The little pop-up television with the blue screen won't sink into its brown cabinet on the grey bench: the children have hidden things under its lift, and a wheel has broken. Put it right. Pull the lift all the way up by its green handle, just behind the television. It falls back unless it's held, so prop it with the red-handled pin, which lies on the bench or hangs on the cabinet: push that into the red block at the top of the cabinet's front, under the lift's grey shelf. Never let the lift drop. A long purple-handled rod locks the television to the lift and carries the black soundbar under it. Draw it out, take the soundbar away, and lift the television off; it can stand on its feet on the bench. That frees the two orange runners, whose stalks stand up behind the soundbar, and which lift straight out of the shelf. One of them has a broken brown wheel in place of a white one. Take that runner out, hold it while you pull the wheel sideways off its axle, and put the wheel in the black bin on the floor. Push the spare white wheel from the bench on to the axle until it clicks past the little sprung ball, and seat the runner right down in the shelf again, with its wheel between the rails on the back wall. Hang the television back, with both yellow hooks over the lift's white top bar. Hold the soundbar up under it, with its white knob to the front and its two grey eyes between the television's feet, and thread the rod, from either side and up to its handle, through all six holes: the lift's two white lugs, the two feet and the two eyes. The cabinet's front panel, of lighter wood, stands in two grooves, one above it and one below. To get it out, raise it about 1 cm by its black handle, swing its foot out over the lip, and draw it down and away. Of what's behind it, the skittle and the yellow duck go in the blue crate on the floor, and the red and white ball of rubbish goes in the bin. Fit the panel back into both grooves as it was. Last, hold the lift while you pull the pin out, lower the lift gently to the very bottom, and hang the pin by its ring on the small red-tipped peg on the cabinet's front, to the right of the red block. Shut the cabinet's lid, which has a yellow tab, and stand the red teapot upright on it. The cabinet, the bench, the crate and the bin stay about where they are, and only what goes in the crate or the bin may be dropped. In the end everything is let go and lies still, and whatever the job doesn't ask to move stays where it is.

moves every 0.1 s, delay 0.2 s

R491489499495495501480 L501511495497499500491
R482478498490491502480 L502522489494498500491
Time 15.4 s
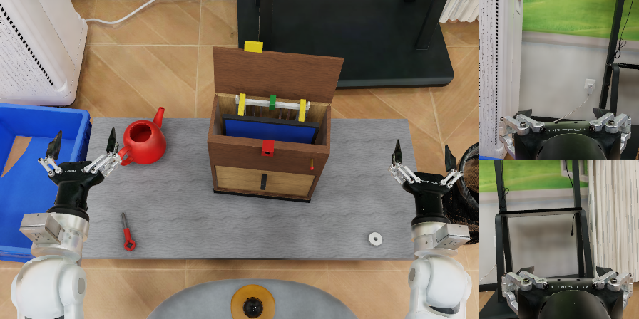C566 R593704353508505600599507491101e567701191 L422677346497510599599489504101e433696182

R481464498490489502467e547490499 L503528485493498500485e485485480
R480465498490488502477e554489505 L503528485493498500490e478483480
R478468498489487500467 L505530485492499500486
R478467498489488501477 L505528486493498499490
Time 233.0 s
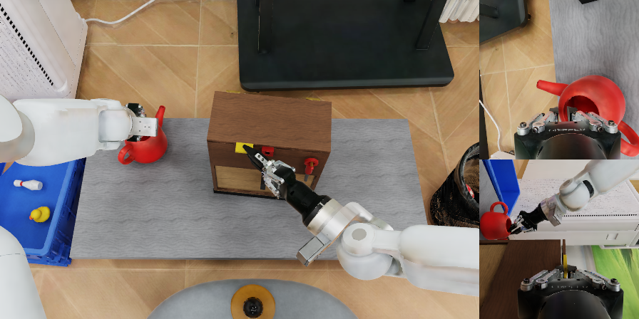C566 R498690342431501572500400502006e627644269 L434748389505584554494554416015e411609299

R501501500
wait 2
R501501500500500500514 L499496501
R501501500500500500514 L499493501
R508500492500500500510 L501491501
R514500486 L502493500
R514501485 L501495499
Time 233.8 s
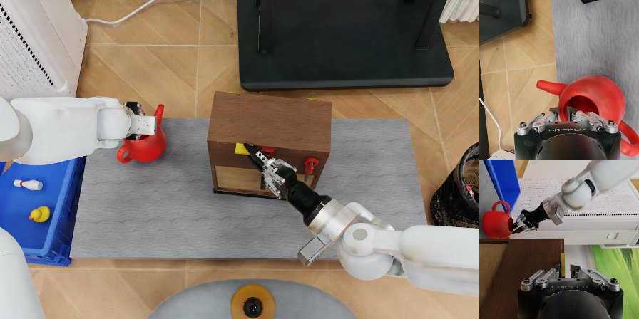C566 R500690341431501573500400501019e628644268 L433746390505584554494554416015e410608299

R507500490 L500497499
R505500492e506502489 L500497499
R506499492e506502488 L501497500
R507500493 L501497500
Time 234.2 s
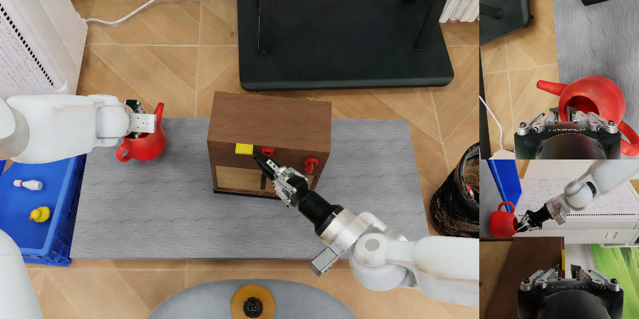C566 R504690337431501573500400501019e631642263 L433745390505584554494554416015e410606298

R505499493 L501497500
R504499493 L501497500
R504499494 L500497500
R504499494 L500498499
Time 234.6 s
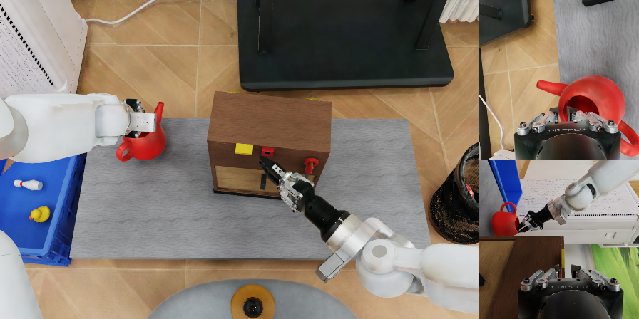C566 R507691334432501573500400502019e633642260 L434744390505584554494554416015e410606298

R504499494 L500498499
R502500496
hold
R498499499
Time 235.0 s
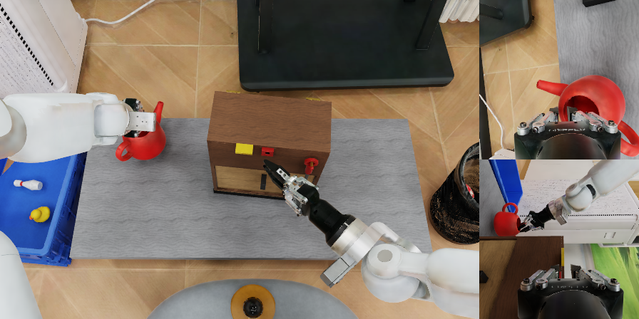C566 R509690333432501573500400502019e634641258 L433743390505584554494554416015e410605298

R498499499
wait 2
L500488500
L501477500
L508462500501502501490
L515456496501505502490
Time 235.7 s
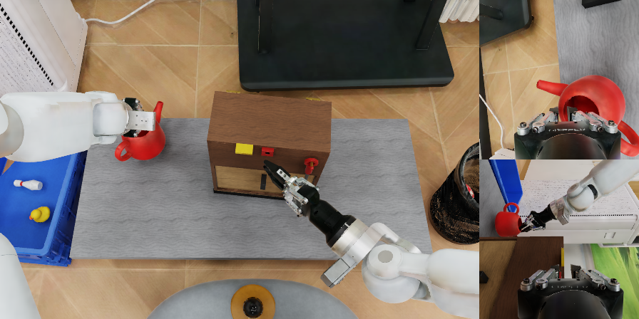C566 R508690332431501573500400502019e634641258 L433739389505584554494554416015e409601296

L523451494500507503490
L524449492500507503490e495466483
L527447493500508503490e494468481
L528447493500508502490
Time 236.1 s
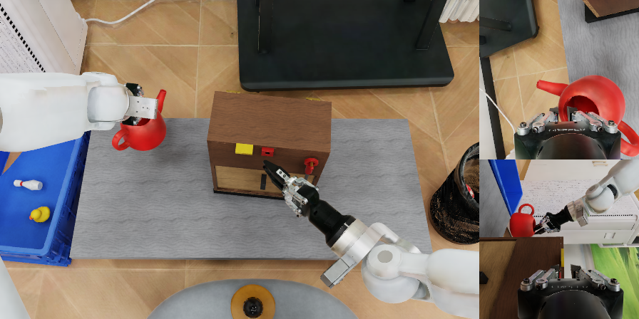C566 R508690332431501573500400502019e634641258 L440721387505585553484553417015e409588292

L529446494501508502490
L528446494501508502490
L529448492500509502490
L530448493499510502490e502476482
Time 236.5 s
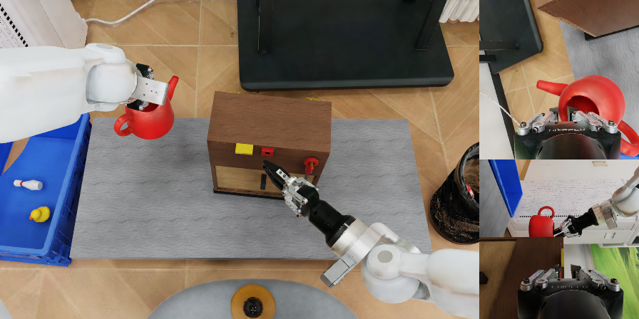C566 R508690332431501573500400502019e634641258 L450700383508585552474552419015e409575284

L533450493498512501490e500481484
L536451493497512498490
L537453493496512498490
L538453495496513498490
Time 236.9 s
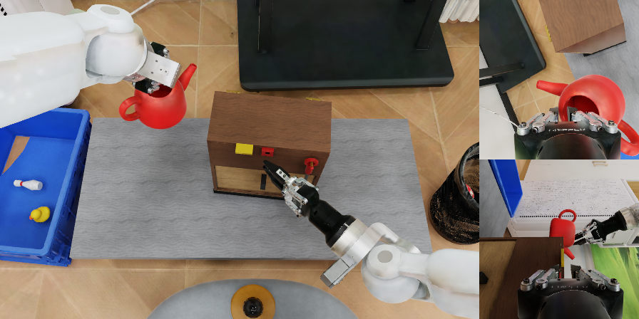C566 R508690332431501573500400502019e634641258 L463681378515588546460548422015e411566278

L538461495497512497490
L534469496497509497490e503499501
L533479494498507498490e503502504
L535484495499507498490
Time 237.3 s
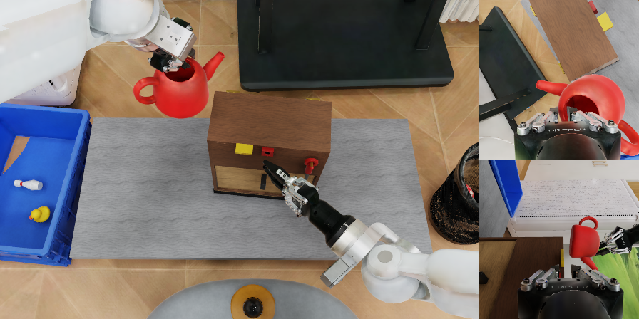C566 R508690332431501573500400502019e634641258 L477666374524590537449544426015e414562276

L535493492499506498490
L535498493501504497490
L536502492501503498490
L537504489500503498490
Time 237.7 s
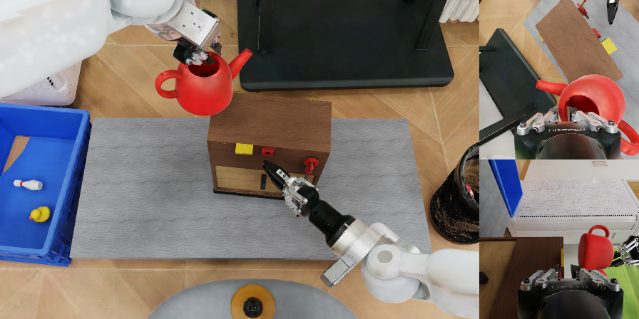C566 R508690332431501573500400502019e634641258 L490661372529589535445546430015e416561277

L538504490501503498490e506506510
L536504490501503498490e504508510
L538504489501504497490
L536503490501503497490
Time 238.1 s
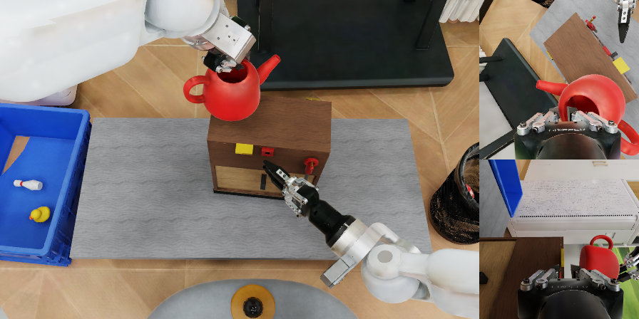C566 R508690332431501573500400502019e634641258 L504663368532588536443548433015e420562280

L523503493
L519505494500502499490
L519505495e501510509
L521505493500502498490e500512510
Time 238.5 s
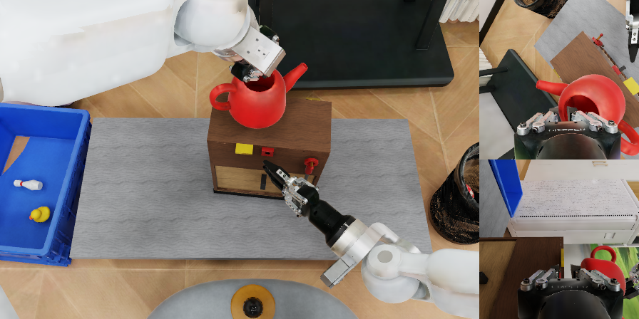C566 R508690332431501573500400502019e634641258 L513663365535586536443550435015e423563283

L516504494
L508507498
L505509499
L504510498
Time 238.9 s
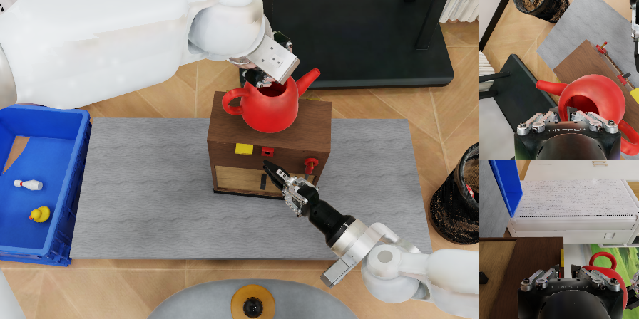C566 R508690332431501573500400502019e634641258 L519665364537586536442551436015e423566285

L502510499e496510507
L502510499e495512507
L503509498
L504508498
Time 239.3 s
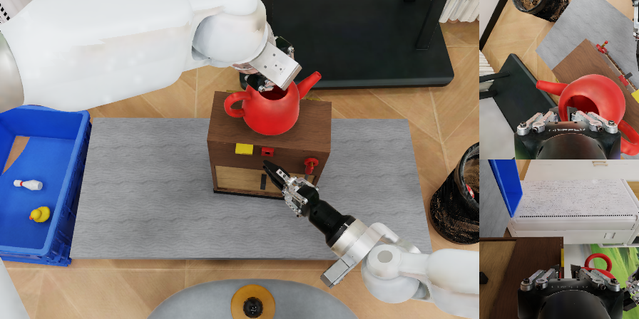C566 R508690332431501573500400502019e634641258 L519668364537586536442551436015e423568287

L503505499
L502503499
L502502499
L502501499
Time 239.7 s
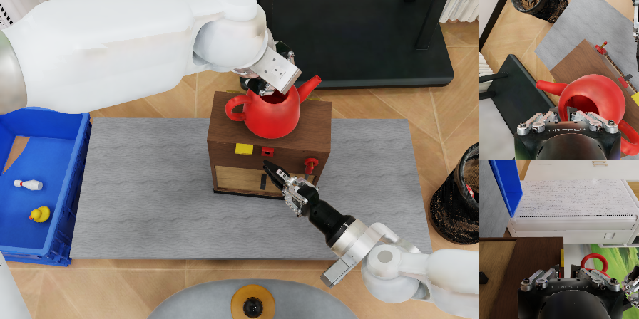C566 R508690332431501573500400502019e634641258 L520670364537586536442551436015e423570288

L502501499
L502501499
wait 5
L499502500501501500490
L499503501
L498505500501500500490
L497505501502500500490
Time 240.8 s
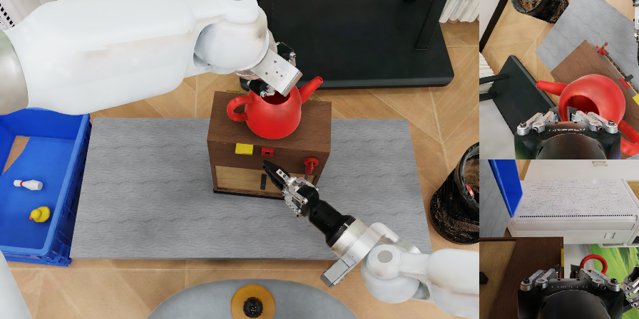C566 R508690332431501573500400502019e634641258 L520671363538585536442552437015e423570288

L497505500
L497506500e494508503
L498506501e494509504
L499506499
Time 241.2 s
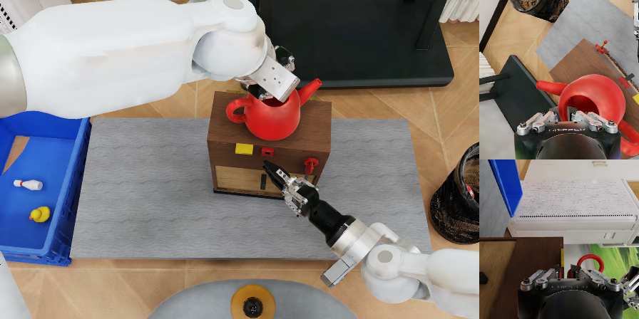C566 R508690332431501573500400502019e634641258 L520672364537585538442553439015e422571289

L500505500
L499505501
L499504500
L500500500
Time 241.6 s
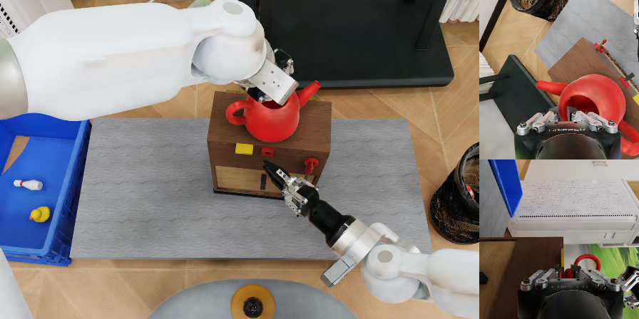C566 R508690332431501573500400502019e634641258 L520674364538584538442554439015e421573290

hold
hold
hold
L500500500500500500514
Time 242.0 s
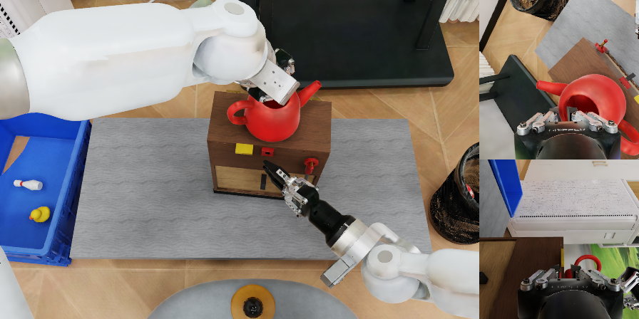C566 R508690332431501573500400502019e634641258 L520674364538585538442553439015e421573290

L500500500500500500513
L493485493500500500511
L486471487
L485462485
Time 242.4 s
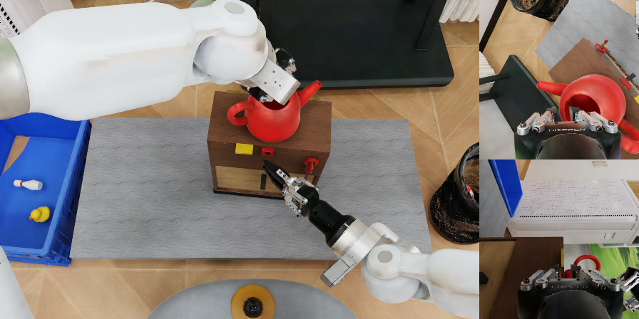C566 R508690332431501573500400502019e634641258 L519672363538585537442553438026e420572288

L485463483e475491479
L491479489e483498488
L498494496
L500503497
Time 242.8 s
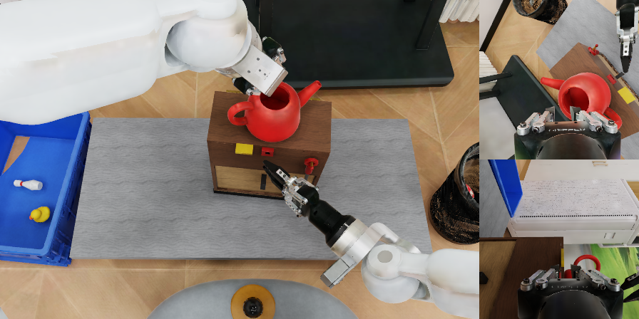C566 R508690332431501573500400502019e634641258 L514658358538584538442554438026e413568282

L499502499
L499502499
L499502499
hold
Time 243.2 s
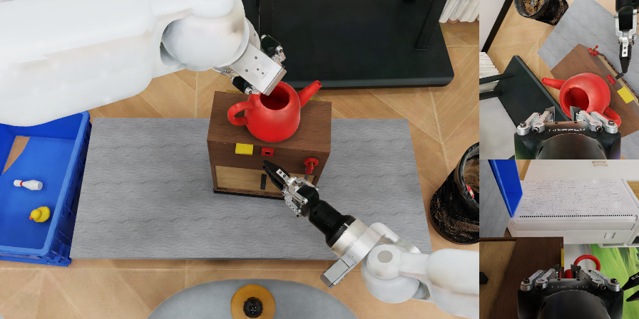C566 R508690332431501573500400502019e634641258 L514658358538584538442554439026e412568281

hold
hold
hold
hold
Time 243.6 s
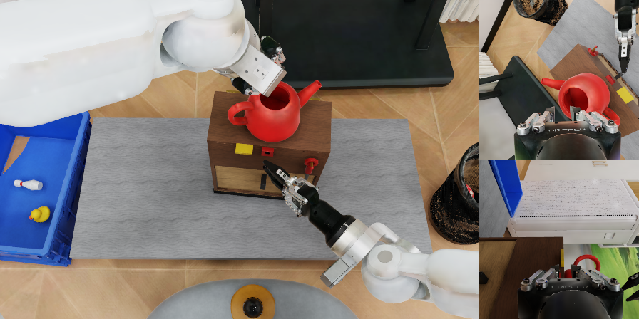C566 R508690332431501573500400502019e634641258 L514659357538585538442553439026e412568281

hold
hold
hold
hold
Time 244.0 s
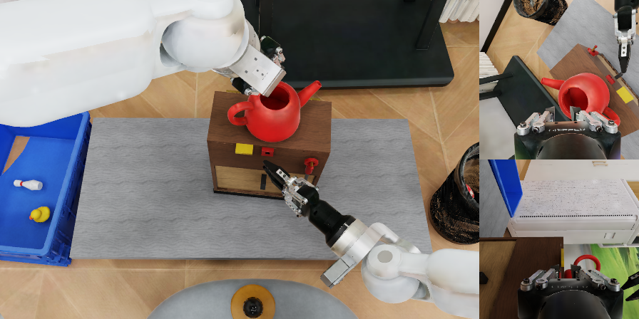C566 R508690332431501573500400502019e634641258 L514659357538585538442553439026e412568281

hold
hold
hold
hold
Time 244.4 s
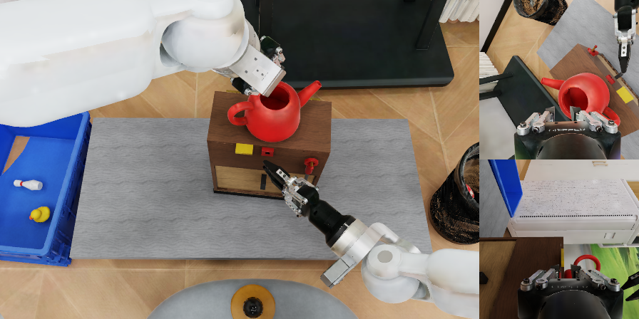C566 R508690332431501573500400502019e634641258 L514659357538585538442553439026e412568281

done
